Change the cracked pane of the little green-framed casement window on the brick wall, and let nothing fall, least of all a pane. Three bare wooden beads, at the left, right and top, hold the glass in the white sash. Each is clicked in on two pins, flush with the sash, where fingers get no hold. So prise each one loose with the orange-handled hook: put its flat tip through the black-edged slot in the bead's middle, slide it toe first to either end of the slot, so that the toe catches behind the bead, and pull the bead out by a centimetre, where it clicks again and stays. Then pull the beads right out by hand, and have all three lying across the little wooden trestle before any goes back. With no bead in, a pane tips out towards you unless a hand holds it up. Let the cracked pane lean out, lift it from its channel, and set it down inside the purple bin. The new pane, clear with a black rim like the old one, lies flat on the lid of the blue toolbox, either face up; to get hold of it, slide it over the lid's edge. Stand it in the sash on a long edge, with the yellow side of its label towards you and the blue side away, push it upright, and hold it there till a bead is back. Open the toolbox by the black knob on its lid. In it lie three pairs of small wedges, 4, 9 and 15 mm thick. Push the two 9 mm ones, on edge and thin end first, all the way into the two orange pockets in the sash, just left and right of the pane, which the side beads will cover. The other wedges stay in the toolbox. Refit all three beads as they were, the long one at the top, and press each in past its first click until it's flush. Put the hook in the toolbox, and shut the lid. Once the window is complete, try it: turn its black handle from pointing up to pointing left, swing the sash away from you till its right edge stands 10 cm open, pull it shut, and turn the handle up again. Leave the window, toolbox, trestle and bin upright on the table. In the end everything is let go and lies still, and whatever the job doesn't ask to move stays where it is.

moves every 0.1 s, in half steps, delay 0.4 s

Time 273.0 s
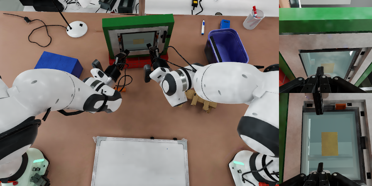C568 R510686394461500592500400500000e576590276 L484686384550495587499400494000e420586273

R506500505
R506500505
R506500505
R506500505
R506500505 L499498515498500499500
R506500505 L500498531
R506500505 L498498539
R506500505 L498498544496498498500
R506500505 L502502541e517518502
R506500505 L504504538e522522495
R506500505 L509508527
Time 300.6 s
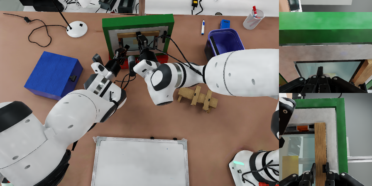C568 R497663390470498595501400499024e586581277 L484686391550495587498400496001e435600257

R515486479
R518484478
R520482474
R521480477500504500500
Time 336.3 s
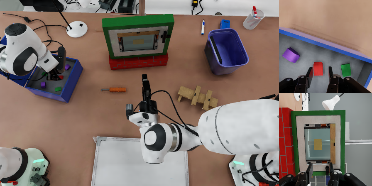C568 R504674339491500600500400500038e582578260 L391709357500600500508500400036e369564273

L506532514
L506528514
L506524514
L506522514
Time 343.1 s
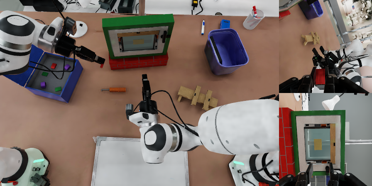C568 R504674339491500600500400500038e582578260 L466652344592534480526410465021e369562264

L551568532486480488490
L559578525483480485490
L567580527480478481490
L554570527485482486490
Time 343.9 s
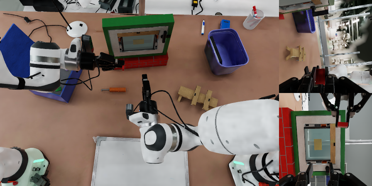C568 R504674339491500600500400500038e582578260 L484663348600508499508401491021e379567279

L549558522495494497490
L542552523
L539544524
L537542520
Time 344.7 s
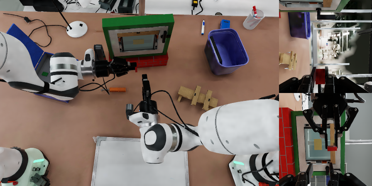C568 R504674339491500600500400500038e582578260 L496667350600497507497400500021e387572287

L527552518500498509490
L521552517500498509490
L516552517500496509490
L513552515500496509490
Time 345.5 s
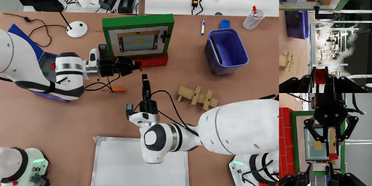C568 R504674339491500600500400500038e582578260 L501667351600496508496400500021e389574289

L503518508
L500506504
L496496503
L496492500
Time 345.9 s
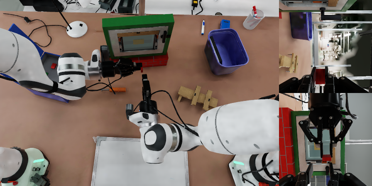C568 R504674339491500600500400500038e582578260 L502672352600500509500400500021e390575290

L495492497
L496492496
L496492494
L496492494
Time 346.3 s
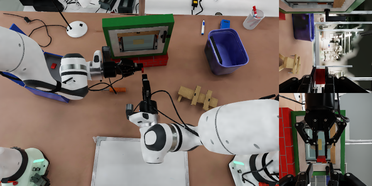C568 R504674339491500600500400500038e582578260 L502674353600500509500400500021e392577292

L496492496
L496492496
L496492496
L496496496
L496498496
L496500496
L496500498
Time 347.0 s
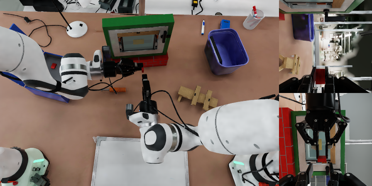C568 R504674339491500600500400500038e582578260 L503673353600500509500400500021e392577292

hold
hold
hold
hold
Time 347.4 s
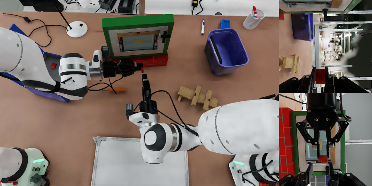C568 R504674339491500600500400500038e582578260 L502673352600500509500400500021e391576291

R497498514
R496496525
R496494534
R493494537
R489494535
R487498531
R484502528
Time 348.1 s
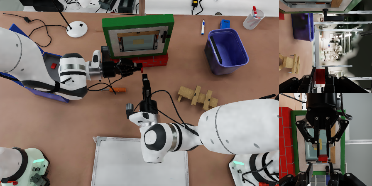C568 R505673341491500600500400500038e582578261 L502673352600500509500400500021e391576291

R482504527
R481504529
R482506527
R482506522
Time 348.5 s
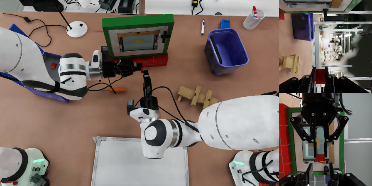C568 R505672344492499600500400499038e582578262 L502673352600500509500400500021e391576291

R483506516
R482506513
R483506512
R486506511
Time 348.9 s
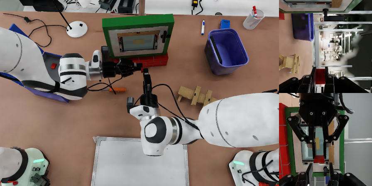C568 R505672346492499600501400499038e583578262 L502673352600500509500400500021e391576291

R491504509
R496502504
hold
hold
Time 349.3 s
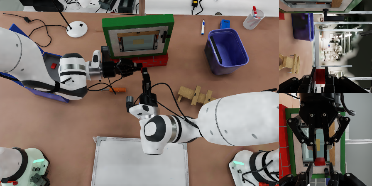C568 R504673347491500600501400500038e582578263 L502673352600500509500400500021e391576291

hold
hold
R501498498500500500462
R501498498500500500462
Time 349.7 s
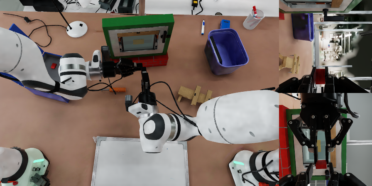C568 R503673348491500600500400500038e582579263 L502673352600500509500400500021e391576291

R501498498500500500463
R501500498500500500478
R502500496500500500478
R502500496500500500478
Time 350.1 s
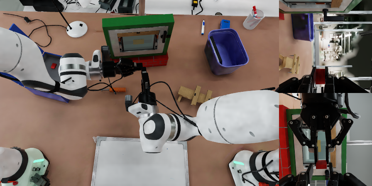C568 R503673348491500600500400500022e582579263 L502673353600500509500400500021e391576291

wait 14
L501500498500500500517
L501500498500500500517
L501500498500500500517
L500502500500500500509
R501492507 L498504499
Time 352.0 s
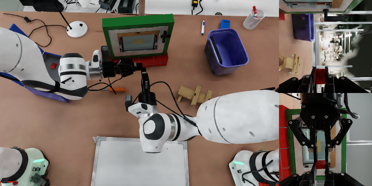C568 R503673348491500600500400500022e582579263 L502673353600500509500400500021e391576291

R502490510 L498504499
R502490510 L498504499
R502492510 L498504499
R503494508 L498504499
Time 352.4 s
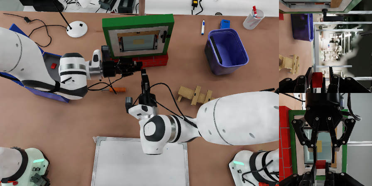C568 R503674347490501599499400500022e582579263 L502673353600500509500400500038e391576291

R501498507 L498504499
L498504499
L498504499
L499504497
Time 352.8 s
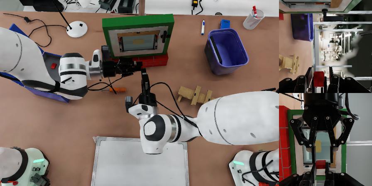C568 R503673348490500600500400500022e582579263 L502673353600500509500400500038e391576291

L469504496
L439504492
L424502491
L408488488503504504500
L400474481506506510500
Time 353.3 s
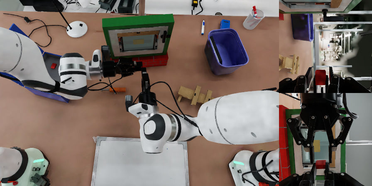C568 R503672348490500600500400500022e582578263 L502673353600500509500400500038e391576291

L399464479507506513500
R480506517 L399446479506508519500
R463510535497502501490 L401438480505510527500
R446514549 L403436483504510533500
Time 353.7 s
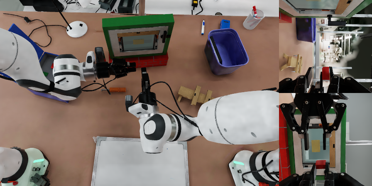C568 R503672348491500600500400500022e582579263 L491676354599502511501400502038e387574290

R436518562496504500490 L404432486506508537500
R429522567 L404432486505508538500
R428520565 L409436486506508537500
R425518565 L408438488506506537500
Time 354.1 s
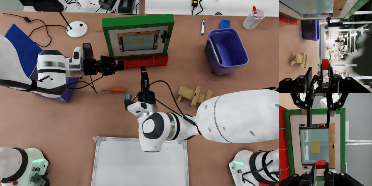C568 R501672351492500600502400500022e581580264 L478671354599511507511401500038e380569283

R423514565 L406440491506506537500
R425510561 L411446491506506537500
R425504561503494495490 L407450494506506537500
R424502563504494496490 L403452497507506539500
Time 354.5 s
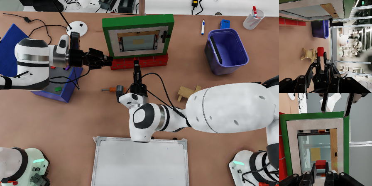C568 R493673360494501600503400501022e576585268 L466663354596529504529404498038e372563269

R429500557504492496490 L411460498507506535500
R443502552504492496490 L407466503506506537500
R456504547504492496490 L404472508507506539500
R467504539503492495490 L416478512507506535500
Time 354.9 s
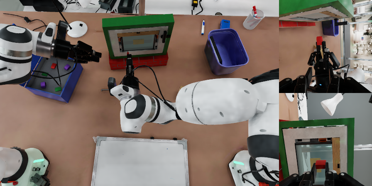C568 R485673368495501600503400502022e572591272 L453657354589546500546411495038e366561259

R472504538503492495490 L415482518507506535500
R475502537503492495490 L411490521506506537500
R477502533503492495490 L418494517504506533500
R477502524503494495490 L416502521504508533500
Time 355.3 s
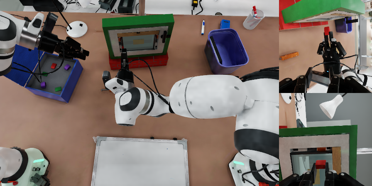C568 R480673376495500600503400500022e570596275 L440655355578562499562422491038e363560252

R478502513503494495490 L415510523503508535500
R478502505503492495490 L417518523503508535500
R478502500502492496490 L419528529503508535500
R479502501502492496490 L420540534503508535500
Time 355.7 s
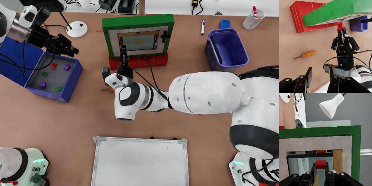C568 R480673380495500600503400500022e569598277 L428656358567574499574433488038e363560250

R479502501502492496490 L420550539503508535500
R484502501502494496490 L444540537503506526500
R490502502 L446546542503506526500
R495502502 L442550545504506529500
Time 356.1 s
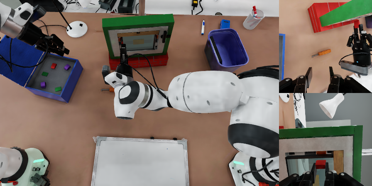C568 R479673381494500600503400500022e569599277 L416660360554584498583447484038e363560251

L431558548504506533500
L445546544503504526500
L444546546503504526500
L441550547504506529500
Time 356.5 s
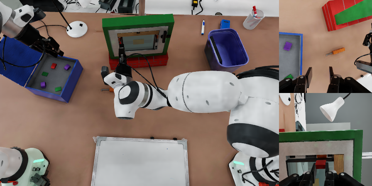C568 R477674381492500600501400500022e569599278 L407667363543590497588457481038e364561255

L430556550505506531500
L447544543505506527500
L445546544505506527500
L441548547504506529500
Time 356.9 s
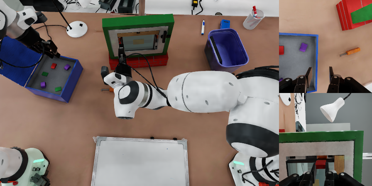C568 R477674381492499600501400500022e568599278 L399675367532595497593468480038e365561260

L430554550505506531500
L446544547504504524500
L449550544504504524500
L454552542505506522500
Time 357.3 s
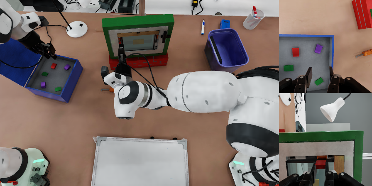C568 R477674381492499600501400500022e568599278 L390683370520598498595480477038e366562266

L455552540505506522500
L461546539504504520500
L471542532505504513500
L479536530504502511500
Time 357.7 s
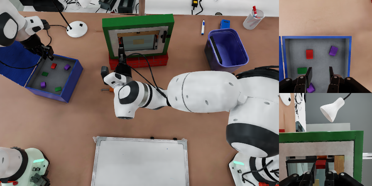C568 R477674381492499600501400500022e568599278 L383691374509600498596491475038e366563272

L483530525504502506500
L487524522504502506500
L487520522504502506500
L488520521504502506500
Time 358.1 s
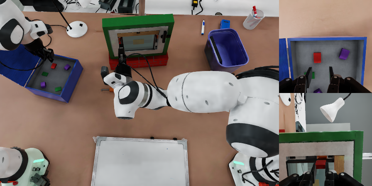C568 R477674381492499600501400500022e568599278 L379698376503600499596496474038e367565278

L488520521504502506500
L487520518504502506500
L487514518504502506500
L487510518504502506500
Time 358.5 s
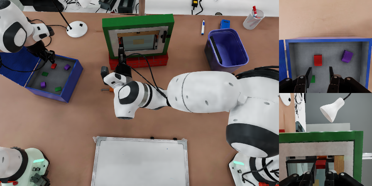C568 R477674381492499600501400499022e568599278 L379701376503600499597497474038e367566280

L487504518504502506500
L487500518504502506500
L487500518504502506500
L487500518504502506500
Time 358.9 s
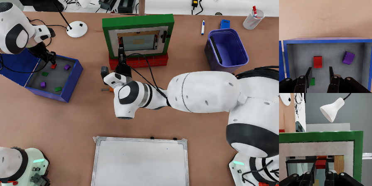C568 R477674381492499600501400499022e568599278 L379704376503600499597497474038e367567282

L490500515
L496500512
L501502507
L503502504
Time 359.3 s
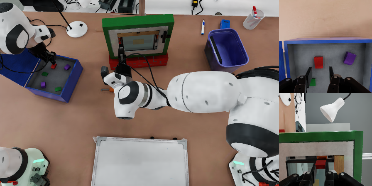C568 R477674381492499600501400499022e568599278 L378704377501600499597498474038e367567282

L504502502
hold
hold
hold
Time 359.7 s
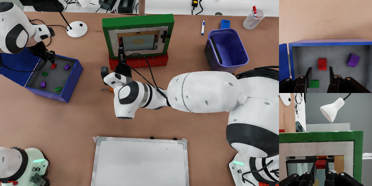C568 R477674381492499600501400499022e568599278 L377704378500600500596500473038e367567283

hold
hold
R502498505498498499490
R501498512496496498490
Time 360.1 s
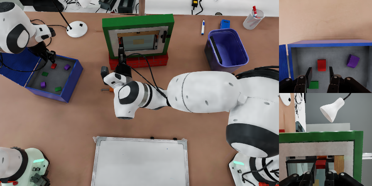C568 R477674381492499600501400499022e568599278 L378704379500600500596500473038e368567283

R500498513496494498490
R500498518496494498490
R500498518
R499498515
R499498511
R496500507
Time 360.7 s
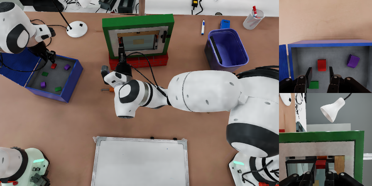C568 R477674383491500600501400501022e569599278 L377704379500600500596500473038e368567283

R495500506
R495500506
R495498506
R497500505
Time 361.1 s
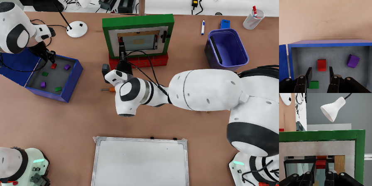C568 R478674384491501600501400501022e569599278 L377704379500600500596500473038e368567283

R500500504
hold
hold
hold
hold
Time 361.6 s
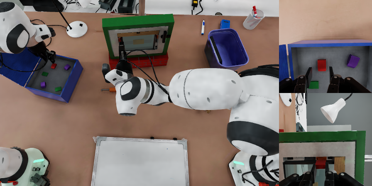C568 R477673385489501599500400501022e569599279 L377704379500600500596500473038e368567283

R497500505
R497500514
R498500521
R496500525
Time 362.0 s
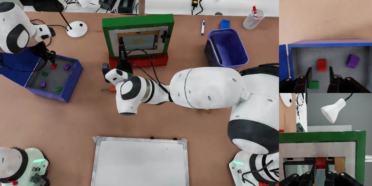C568 R477674384489501599501400501022e570599279 L377704379500600500596500473038e368567283

R494500526
R491500527
R490500529
R489500530
R489500526
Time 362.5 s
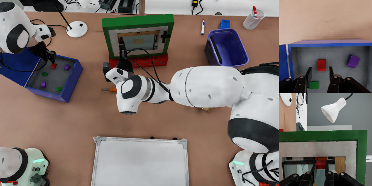C568 R478673386489502599500400502022e570599280 L377704379500600500596500473038e368567283

R490500524
R490500520
R490500520
R490500520
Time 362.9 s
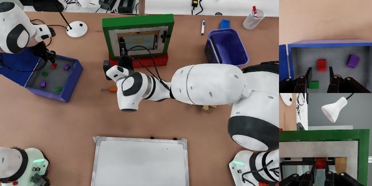C568 R478673388488503599500400503022e571599281 L377704379500600500596500473038e368567283

R490500520
R489500517
R492500512
R494500504
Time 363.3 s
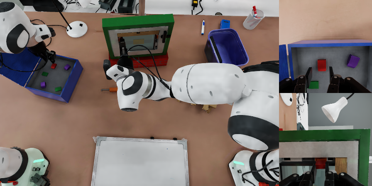C568 R478673389488503599500400503022e571599281 L377704379500600500596500473038e368567283

R495498502
R495498502
R495498502
R495498502502500501514 L497506483
